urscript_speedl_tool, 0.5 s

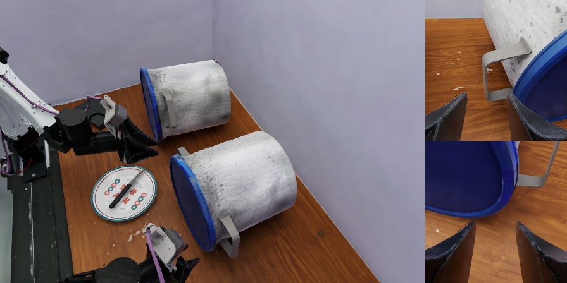R -51 647 233, 72 25 65, 68 -2 -74, 38. L -162 606 512, 98 5 19, 20 -11 -97, 37. Camera 786, 0 75 66, 100 0 0

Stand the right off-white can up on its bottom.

speedl(in_tool([-0.015, 0.063, 0.009, -0.07, -0.02, 0.01]), a=5) # right
rq_move(141) # right
speedl(in_tool([-0.051, 0.004, 0.014, 0.00, -0.01, 0.01]), a=5) # left
rq_move(142) # left
